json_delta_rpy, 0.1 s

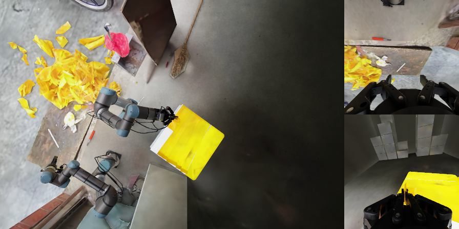R -478 -424 975, -82 -20 -53, -14 98 -16, 5. L 375 314 612, 46 2 -89, -2 100 1, 88. Camera -464 -387 2109, 1 -4 -100, -94 -35 0

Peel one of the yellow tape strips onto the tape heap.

{"right": {"position": {"x": 5.8, "y": -21.2, "z": 10.4}, "rotation": {"roll": 0.8, "pitch": 1.4, "yaw": 2.2}, "grip": 0.00}}
